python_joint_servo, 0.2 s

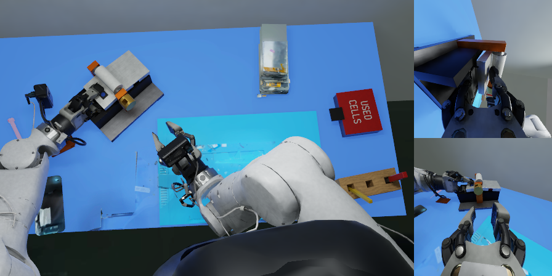R joints -175 117 99 -85 88 12 -84, 459 86 108, 88 47 -6, 48 -88 0, 36. L joints 37 -59 -22 -34 -62 -26 -43, 598 229 75, 66 -72 -22, 14 -17 98, 21. Camera 191 26 1005, 25 -5 -97, -19 -98 0
right.servo_j([-3.058, 2.047, 1.735, -1.485, 1.536, 0.211, -1.459])
right.gripper.move(0.036)
left.servo_j([0.645, -1.026, -0.391, -0.591, -1.082, -0.459, -0.758])
left.gripper.move(0.021)

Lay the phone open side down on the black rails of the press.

right.gripper.move(0.035)
left.servo_j([0.646, -1.022, -0.387, -0.599, -1.077, -0.454, -0.751])
left.gripper.move(0.014)
